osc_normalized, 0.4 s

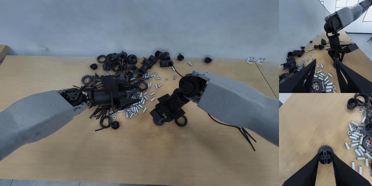R 385 48 40, -32 35 -88, 76 66 -1, 36. L 439 153 151, 23 -97 -11, -97 -23 -1, 54. Base. Head 0 62. Camera 247 122 573, 42 4 -91, 8 -100 -1

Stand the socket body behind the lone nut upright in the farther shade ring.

[0.010, -0.009, -0.002, 0.010, 0.010, -0.006, -0.15, 0.000, 0.000, 0.000, 0.000, 0.000, 0.000, -0.19, 0.000, 0.000, 0.000, 0.000, 0.000]
